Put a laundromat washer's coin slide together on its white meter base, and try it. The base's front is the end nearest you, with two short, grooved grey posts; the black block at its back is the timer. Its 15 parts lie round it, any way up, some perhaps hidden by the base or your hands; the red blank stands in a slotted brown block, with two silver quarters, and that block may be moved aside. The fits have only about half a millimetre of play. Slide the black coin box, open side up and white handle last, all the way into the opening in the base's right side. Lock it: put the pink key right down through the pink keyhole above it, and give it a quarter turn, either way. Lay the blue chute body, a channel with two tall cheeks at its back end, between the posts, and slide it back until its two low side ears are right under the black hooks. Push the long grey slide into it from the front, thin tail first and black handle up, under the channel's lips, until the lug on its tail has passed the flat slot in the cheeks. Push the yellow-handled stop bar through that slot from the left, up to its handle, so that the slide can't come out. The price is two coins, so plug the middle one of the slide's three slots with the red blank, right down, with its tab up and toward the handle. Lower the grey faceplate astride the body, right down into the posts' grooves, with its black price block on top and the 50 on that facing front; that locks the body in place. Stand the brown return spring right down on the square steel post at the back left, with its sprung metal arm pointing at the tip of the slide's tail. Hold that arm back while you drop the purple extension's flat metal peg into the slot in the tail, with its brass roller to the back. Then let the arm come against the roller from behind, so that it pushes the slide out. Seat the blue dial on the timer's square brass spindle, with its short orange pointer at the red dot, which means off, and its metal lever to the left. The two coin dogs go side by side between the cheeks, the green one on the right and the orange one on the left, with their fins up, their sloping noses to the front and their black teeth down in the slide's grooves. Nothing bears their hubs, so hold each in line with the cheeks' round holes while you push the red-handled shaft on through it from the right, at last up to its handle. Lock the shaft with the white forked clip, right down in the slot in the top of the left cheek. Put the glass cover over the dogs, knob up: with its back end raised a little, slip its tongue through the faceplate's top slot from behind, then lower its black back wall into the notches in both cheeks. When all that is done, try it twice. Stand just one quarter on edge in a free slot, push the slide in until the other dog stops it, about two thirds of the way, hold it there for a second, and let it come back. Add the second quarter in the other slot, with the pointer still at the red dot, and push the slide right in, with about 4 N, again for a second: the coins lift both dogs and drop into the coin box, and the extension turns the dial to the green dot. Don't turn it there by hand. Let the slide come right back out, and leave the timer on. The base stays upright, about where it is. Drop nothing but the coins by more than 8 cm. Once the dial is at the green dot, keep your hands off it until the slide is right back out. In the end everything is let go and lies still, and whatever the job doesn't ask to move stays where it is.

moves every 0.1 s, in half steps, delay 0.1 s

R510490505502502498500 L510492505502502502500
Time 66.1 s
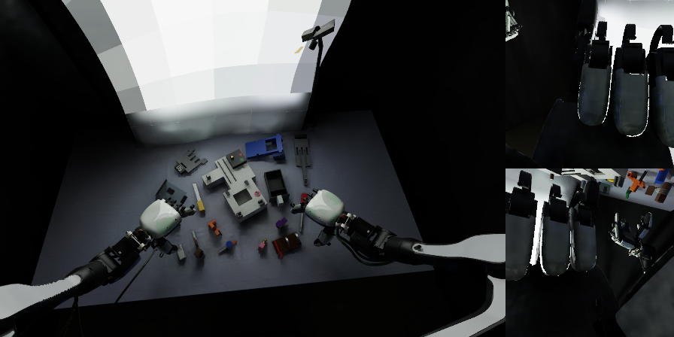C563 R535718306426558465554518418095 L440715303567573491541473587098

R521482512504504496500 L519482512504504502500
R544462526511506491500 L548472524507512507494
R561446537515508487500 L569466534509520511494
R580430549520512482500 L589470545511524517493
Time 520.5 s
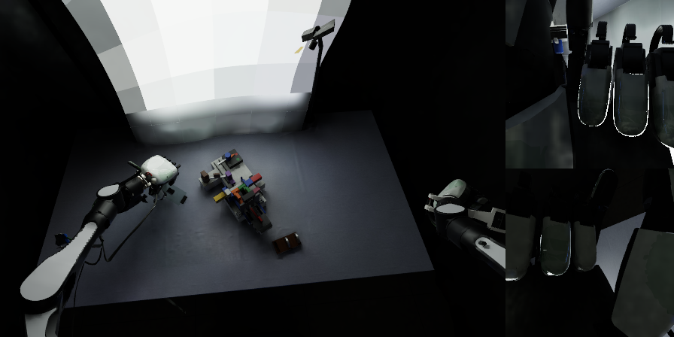C563 R643687294531583454472461412028 L420729340539590481543501590028

L508534499
L506518500500500498470
L504508500500500498470
L504506498498500500484
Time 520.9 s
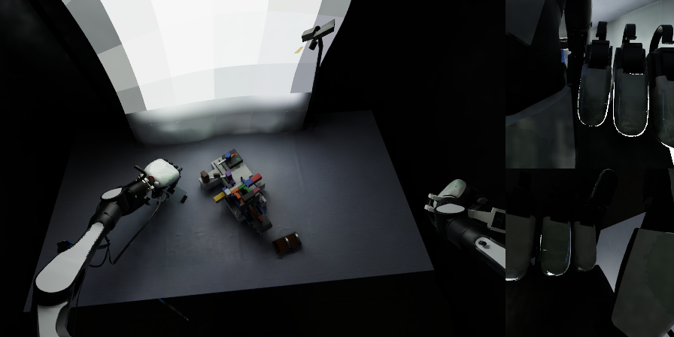C563 R643687294531583454472461412028 L421733341540589481543500590015

L504504498498500500490
L504504498498502500490
L504504498500500500490
L506500499
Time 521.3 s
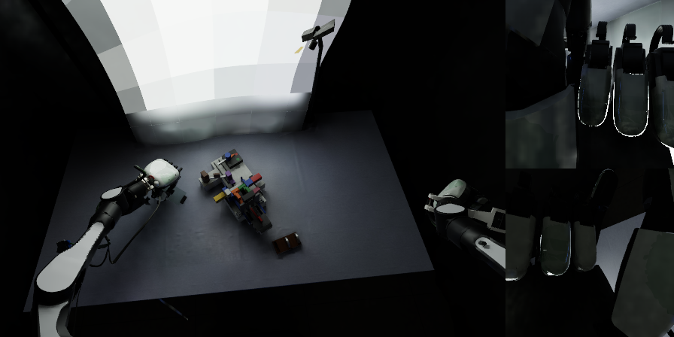C563 R643687294531583454472461412028 L421733341540590481543500590015

L504494498
L502482500
L500472500
L498452502
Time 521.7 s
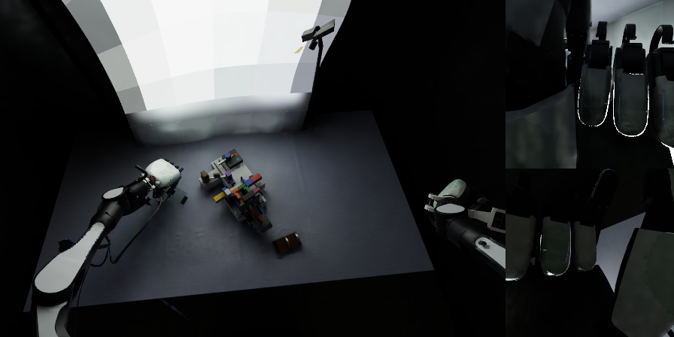C563 R643687294531583454472461412028 L423732340540589479544501590015

L492436503
L486452505
L484478505
L488494501
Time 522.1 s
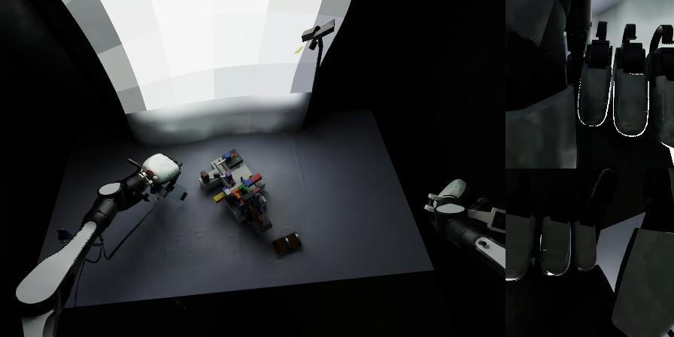C563 R643687294531583454472461412028 L422724341540589480543500590015

L496496502
L496496502
L496496502
L496496502
L496496502
L498498500
hold
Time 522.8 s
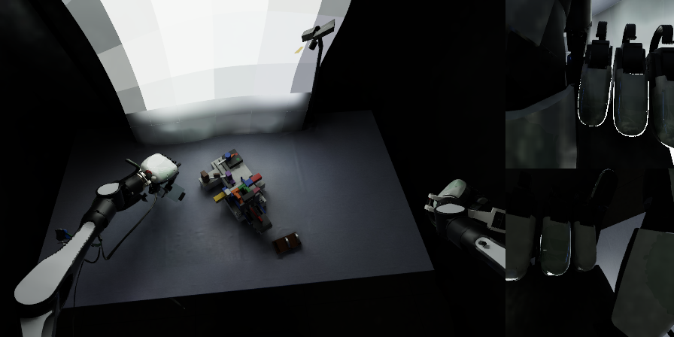C563 R643687294531583454472461412028 L421724340540590480543501590015

hold
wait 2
L518482499500504498490
L534466501498510498490
L558444501498516498490
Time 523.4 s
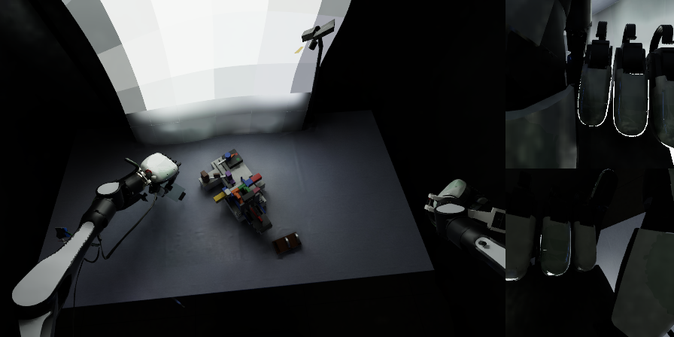C563 R643687294531583454472461412028 L423722340541589479544501590015

L568432500500522500490
L586426499502526500490
L596428500500528498490
L588444501500528500490
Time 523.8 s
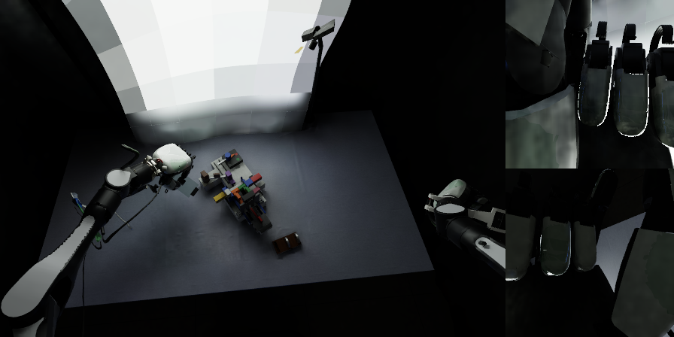C563 R643687294531583454472461412028 L438709340541587472554501584015

L580458505500524500490
L574468502500522500490
L576476502500522498490
L578484500498520496490
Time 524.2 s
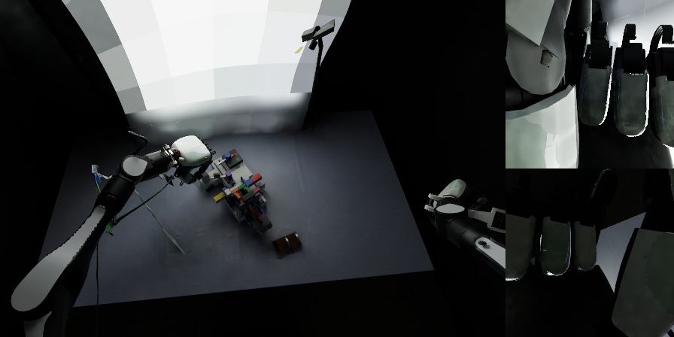C563 R643687294531583454472461412028 L454700341537586465568500573015

L582488501496520496490
L556492501498514498490
L554498500498514498490
L554504498498514498490
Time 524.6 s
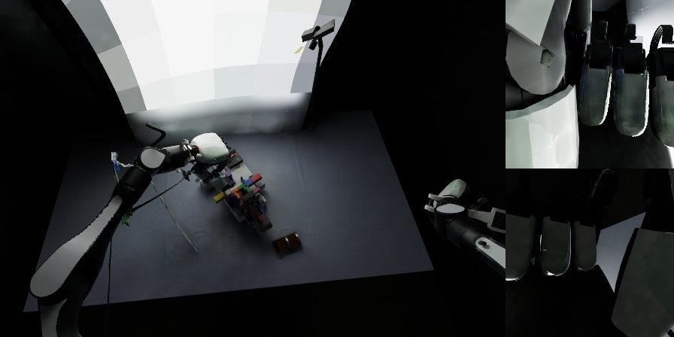C563 R643687294531583454472461412028 L466698340535585460575500566015

L554506498498514498490
L550506496498512498490
L536504497498508498490
L526508498498506498490
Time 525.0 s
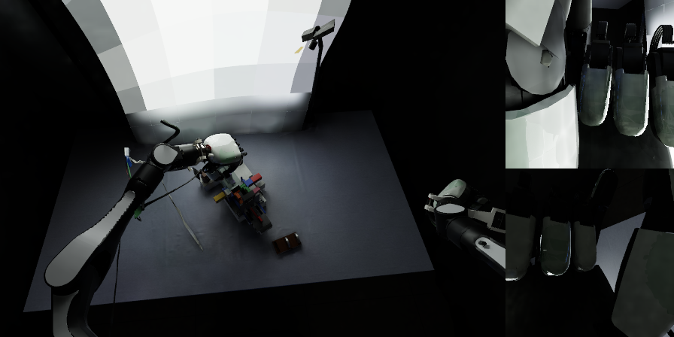C563 R643687294531583454472461412028 L475699340533584457580500560015

L520512500
L518512498498504500490
L518510498
L520508498500504500490
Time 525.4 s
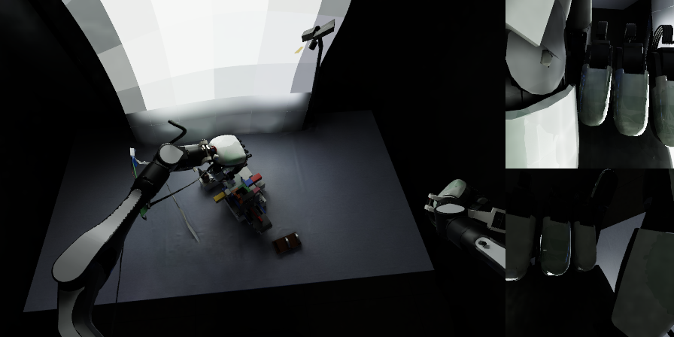C563 R643687294531583454472461412028 L477701340532584456581500559015

L518508498
L518508498498504498490
L512506499
L506504499
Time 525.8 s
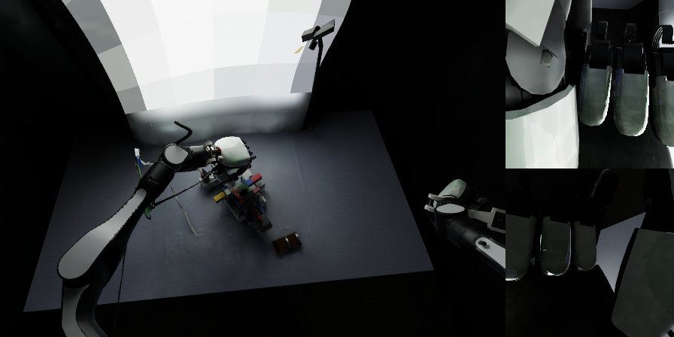C563 R643687294531583454472461412028 L480702340532584455582499557015

L504502498
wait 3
L500500498
hold
L502502494
L505506488498502496490
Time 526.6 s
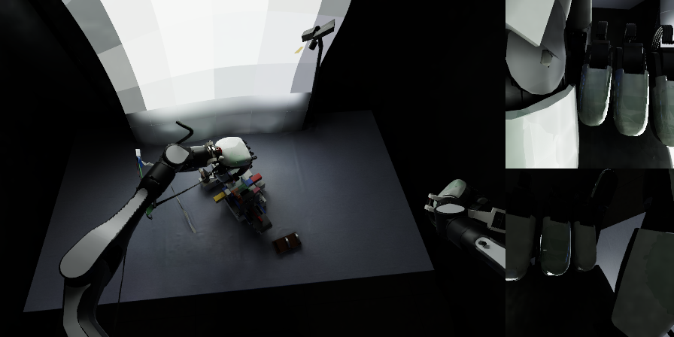C563 R643687294531583454472461412028 L480703339531583455583500556015

L505506490
L503506492494500496490
L505508492490500495490
L507508493491500493490
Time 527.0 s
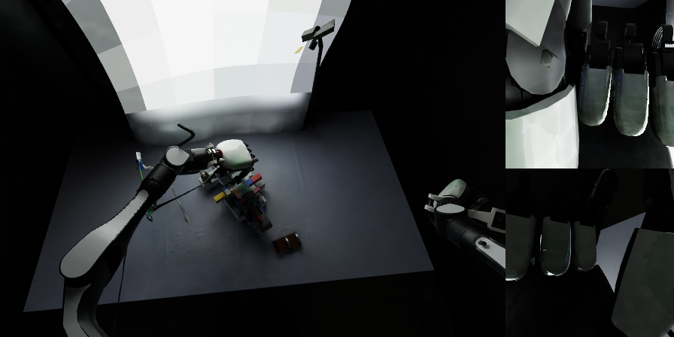C563 R643687294531583454472461412028 L481704337534581452583499556015

L504506496494500498490
L504502498
hold
hold
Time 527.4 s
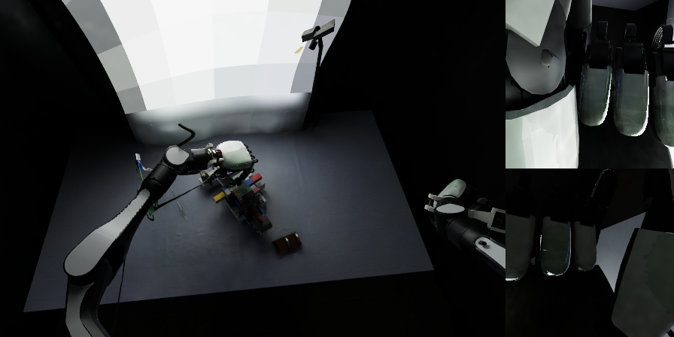C563 R643687294531583454472461412028 L482705337535579449583499556015

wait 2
L498498498502498498490
L498498496
L499500494
hold
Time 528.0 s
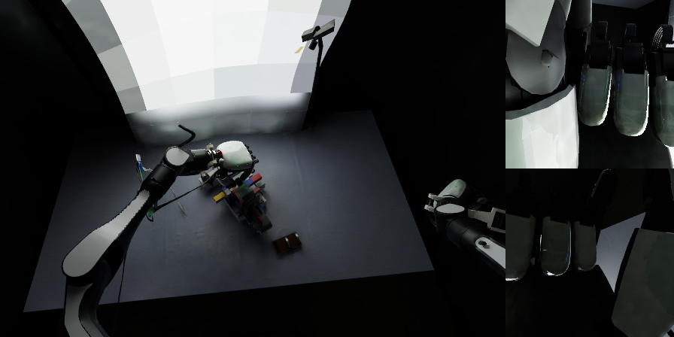C563 R643687294531583454472461412028 L482704336535579450583498556015

L500502496
L502502496
L502502494
L503504492
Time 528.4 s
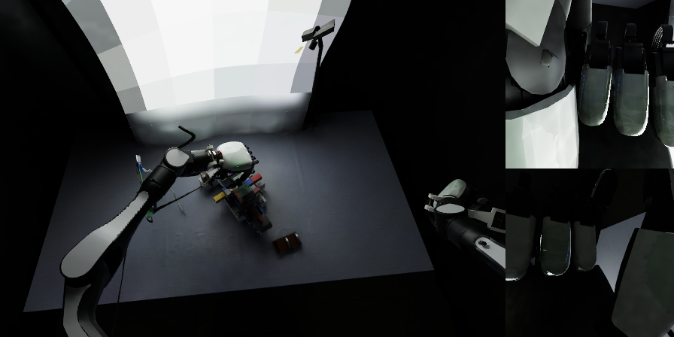C563 R643687294531583454472461412028 L482704336536579450583498556015

L503504492
L503504492
L502502494
hold
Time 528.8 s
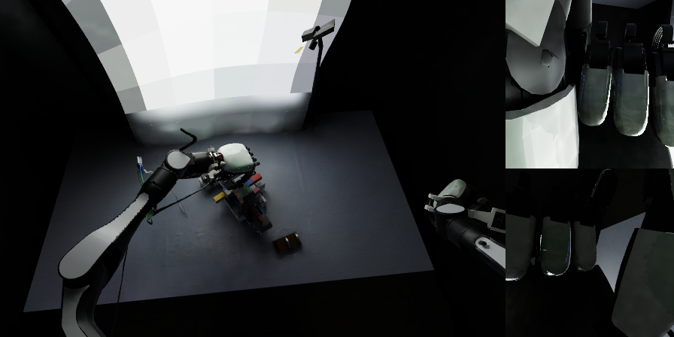C563 R643687294531583454472461412028 L483705335536579450583498556015

hold
hold
L502502498498500500490
L504504498496500498490
L504508500489500493490
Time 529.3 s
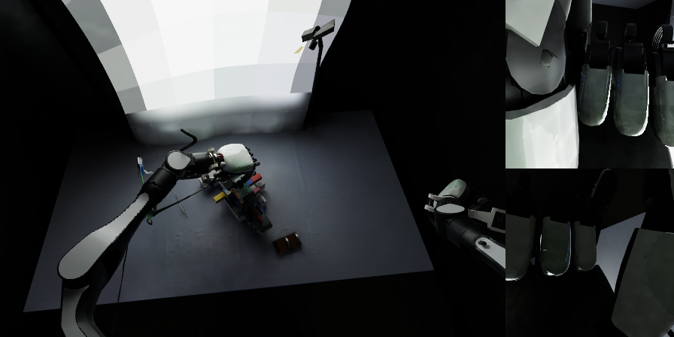C563 R643687294531583454472461412028 L483705335536579450583498556015

L502510500483500489490
L502506500489500491490
hold
hold
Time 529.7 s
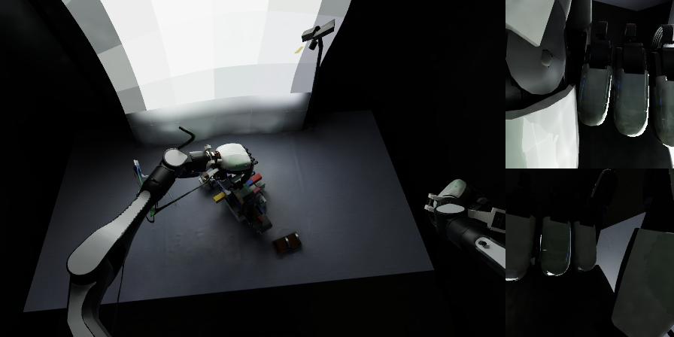C563 R643687294531583454472461412028 L483706335541573445582498557015

hold
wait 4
L500500502498502500490
L500502502496502498490
L500506504490500495490
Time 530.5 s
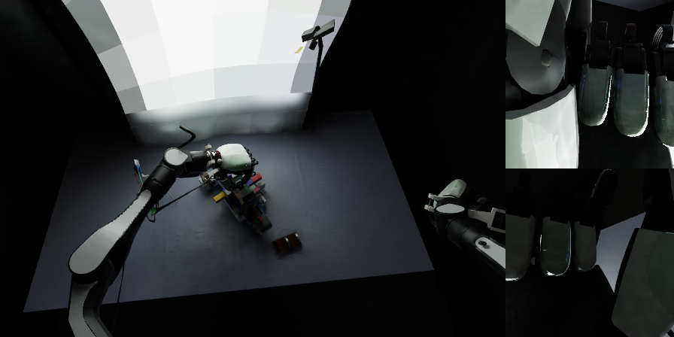C563 R643687294531583454472461412028 L483707335540572443583498556015

L498508504487500493490
L498510504489500491490
L500512504491500493490
L500508502492500495490
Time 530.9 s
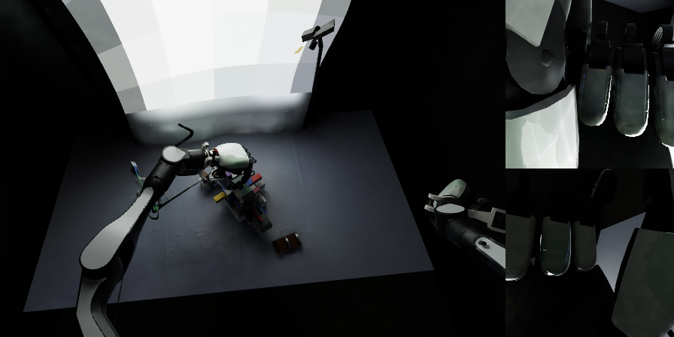C563 R643687294531583454472461412028 L483708335544565438582498557015

L500504502
hold
hold
hold
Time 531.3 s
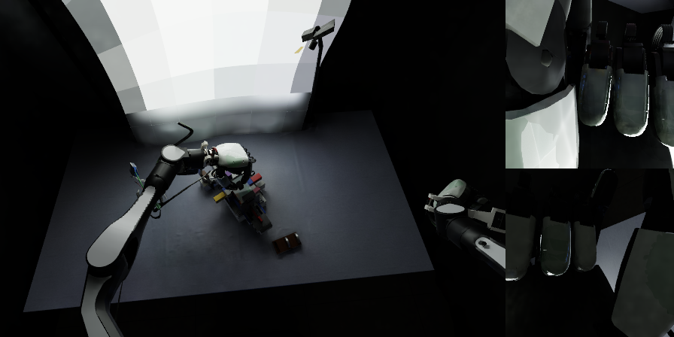C563 R643687294531583454472461412028 L483708335545564437583498556015

L500502500500500500519
L500502500500500500519
L500500498500500500515
L498502500500502502509
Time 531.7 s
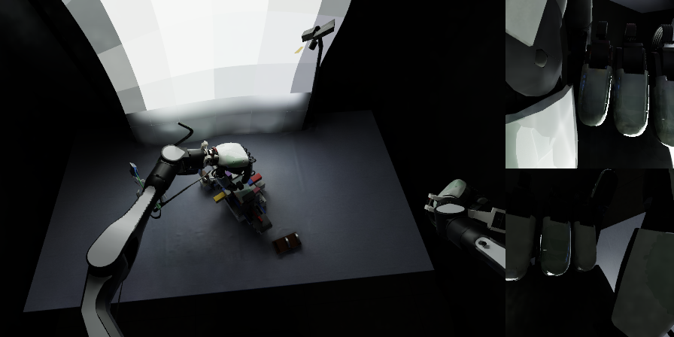C563 R643687294531583454472461412028 L483708335545564437582498556021

L498502500500500502506
L500502500502500502505
L498500500502500500505
L498500500500500500505
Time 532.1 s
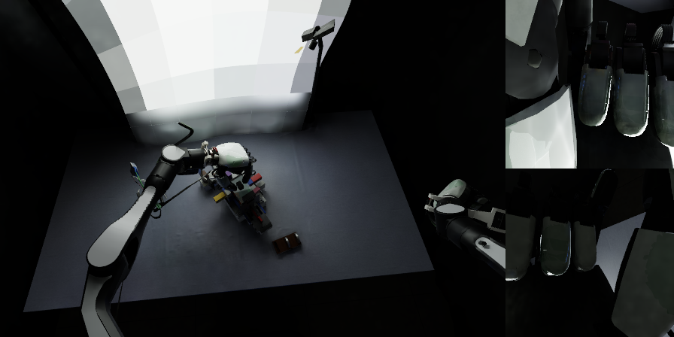C563 R643687294531583454472461412028 L483708335545564437583498556023

L500496500
L500492504
L493482507
L489472511
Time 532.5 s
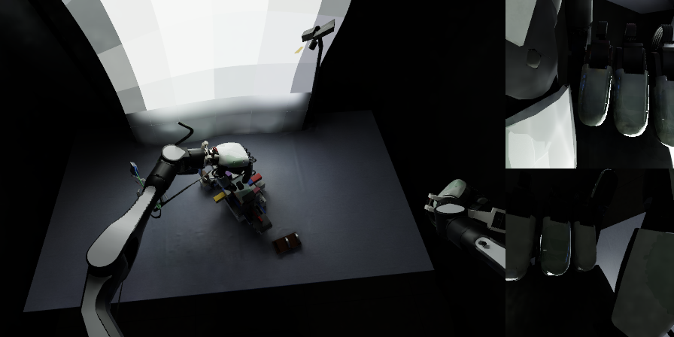C563 R643687294531583454472461412028 L483707336544564437582499557023

L489452515
L491438517
L495456514
L497482508
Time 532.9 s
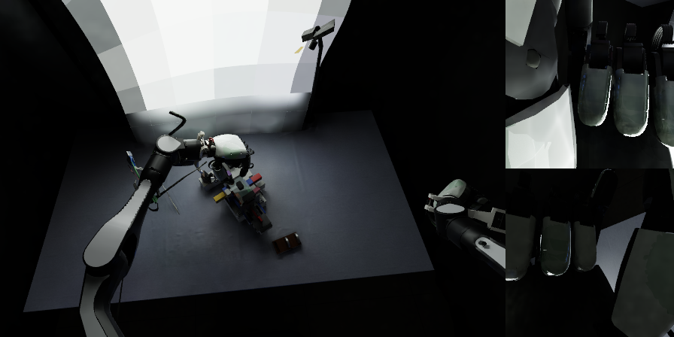C563 R643687294531583454472461412028 L482697339545564438582497557023

hold
hold
hold
hold
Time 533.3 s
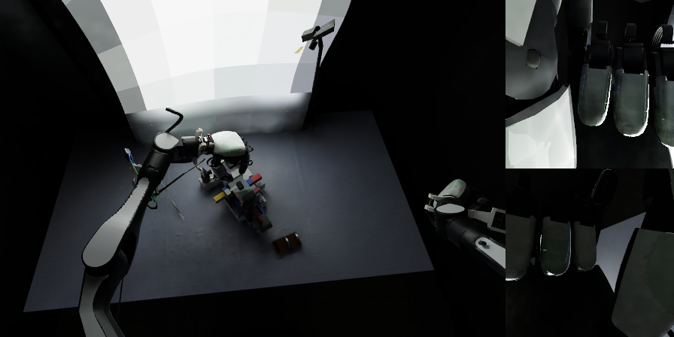C563 R643687294531583454472461412029 L481698339545564438582498557023

R499496510504498502500 L485498491498500502500
R496490520506498504500 L469498483496500506500
R481498541511490515500 L438496469493500511500
R463508559518488528500 L417494461491500515500
R446520576519476534496 L398494451490498519500
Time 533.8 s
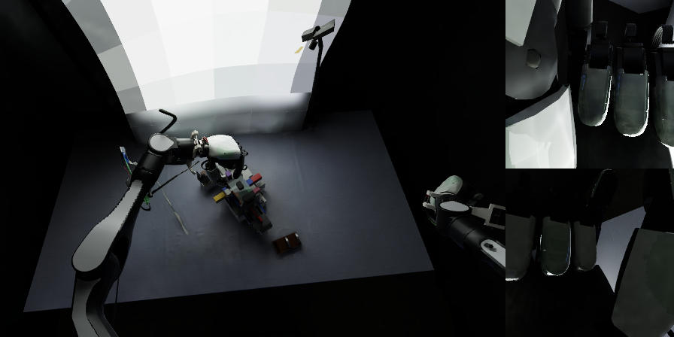C563 R639687300529586458482461410029 L472697333540563433583507556023

R424534588524476544500 L386494448488498523500
R419532586518468544500 L382494444488498523500
R411532583516468546500 L382494444488498523500
R404526572512466545500 L384494442486498523500
